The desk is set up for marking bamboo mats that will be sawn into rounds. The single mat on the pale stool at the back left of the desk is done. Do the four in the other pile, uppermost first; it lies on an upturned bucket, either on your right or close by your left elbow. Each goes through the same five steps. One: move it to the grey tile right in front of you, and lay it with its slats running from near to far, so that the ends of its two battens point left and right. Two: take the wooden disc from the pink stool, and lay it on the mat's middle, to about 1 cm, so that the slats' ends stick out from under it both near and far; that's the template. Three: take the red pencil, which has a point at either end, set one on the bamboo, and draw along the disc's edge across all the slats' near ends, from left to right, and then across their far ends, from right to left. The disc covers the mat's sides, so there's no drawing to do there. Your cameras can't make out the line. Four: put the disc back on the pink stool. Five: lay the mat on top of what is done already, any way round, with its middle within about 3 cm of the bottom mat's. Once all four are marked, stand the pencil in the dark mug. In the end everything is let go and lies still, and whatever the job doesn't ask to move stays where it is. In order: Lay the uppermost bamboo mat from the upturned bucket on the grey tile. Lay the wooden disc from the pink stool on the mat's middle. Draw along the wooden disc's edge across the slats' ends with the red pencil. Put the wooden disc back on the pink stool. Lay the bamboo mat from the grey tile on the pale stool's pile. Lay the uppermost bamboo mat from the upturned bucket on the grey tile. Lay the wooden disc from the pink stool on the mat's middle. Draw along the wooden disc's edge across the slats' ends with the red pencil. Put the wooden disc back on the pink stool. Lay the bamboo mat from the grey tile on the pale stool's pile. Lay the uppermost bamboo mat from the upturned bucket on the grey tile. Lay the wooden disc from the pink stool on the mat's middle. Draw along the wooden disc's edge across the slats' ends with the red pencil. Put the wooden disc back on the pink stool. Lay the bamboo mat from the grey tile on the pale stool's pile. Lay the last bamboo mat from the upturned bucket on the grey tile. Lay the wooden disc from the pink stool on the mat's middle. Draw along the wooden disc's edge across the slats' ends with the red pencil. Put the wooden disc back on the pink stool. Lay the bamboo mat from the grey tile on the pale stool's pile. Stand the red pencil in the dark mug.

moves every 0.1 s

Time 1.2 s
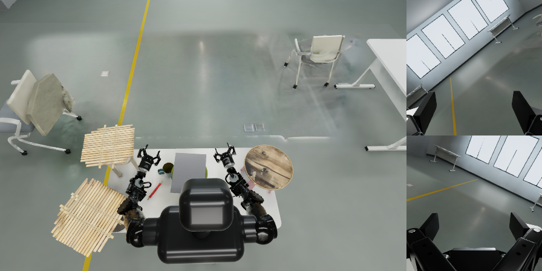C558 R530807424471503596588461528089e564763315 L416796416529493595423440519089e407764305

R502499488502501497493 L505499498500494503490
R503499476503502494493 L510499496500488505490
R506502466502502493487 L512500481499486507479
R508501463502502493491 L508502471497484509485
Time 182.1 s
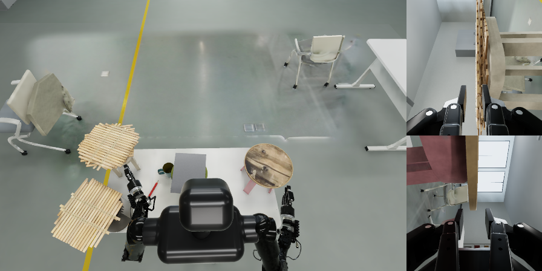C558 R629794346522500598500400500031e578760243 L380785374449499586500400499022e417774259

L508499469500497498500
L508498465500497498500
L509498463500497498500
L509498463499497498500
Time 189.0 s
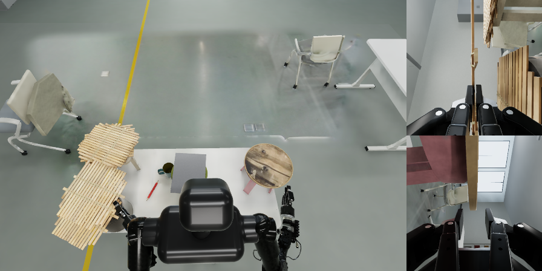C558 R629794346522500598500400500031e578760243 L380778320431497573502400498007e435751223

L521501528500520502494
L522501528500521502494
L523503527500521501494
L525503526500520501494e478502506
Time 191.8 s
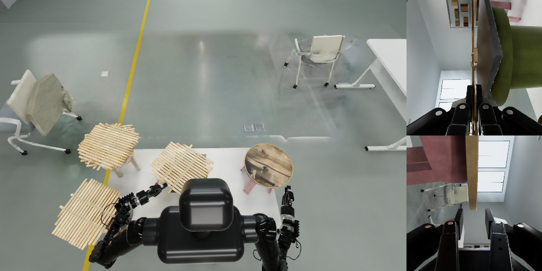C558 R629794346522500598500400500031e578760243 L447786347585505553504400502007e391756257

L500507501e495497506
L500507502499500502494e494496506
L498508502499501503494
L499509501499500502494
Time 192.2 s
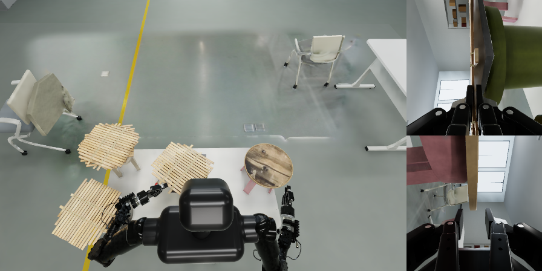C558 R629794346522500598500400500031e578760243 L447788347585506552506400502007e390755259

L499509500498500502494
L500507500499500502519
L499505500499500501519
L499502501499500500515
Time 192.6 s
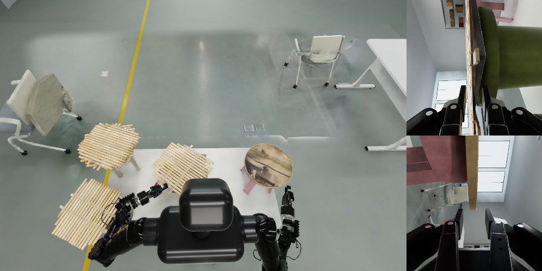C558 R629794346522500598500400500031e578760243 L447790347585508552507400504023e390755259

hold
hold
hold
hold
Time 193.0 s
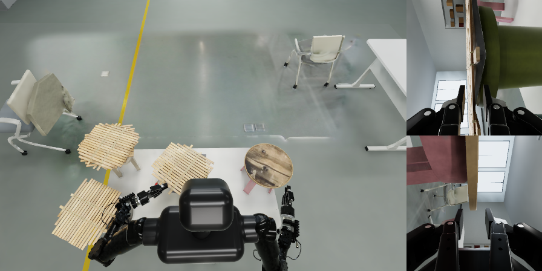C558 R629794346522500598500400500031e578760243 L447790347585508552507400504025e390755258

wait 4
L499500501501493500500
L499499502501486500500
L499499499501482498500
L499499499501481498500
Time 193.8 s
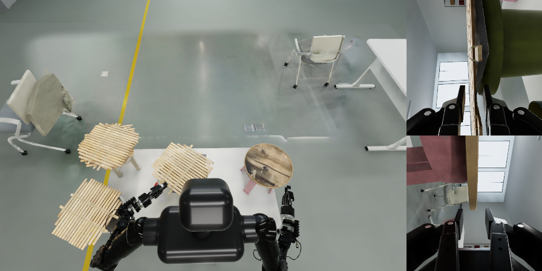C558 R629794346522500598500400500031e578760243 L446790349573507568506400503025e395756251

L498500499501480498500
L498499499501480498500
L498500499501480498500e537507470
L498499500501479498500e540507473
